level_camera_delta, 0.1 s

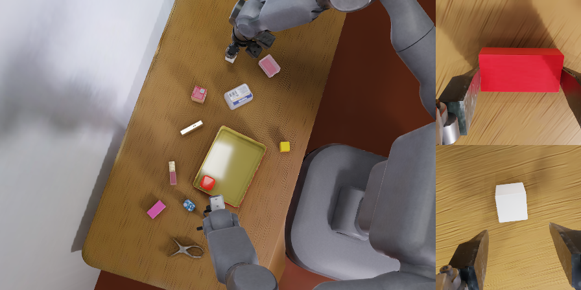R 50 1364 564, -17 98 9, -48 0 -88, 50. L 13 1431 -35, 0 100 0, 98 0 19, 59. Camera 1448, 0 99 17, 100 0 0

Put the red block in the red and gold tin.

R500500500500500500499 L500497500500501500492
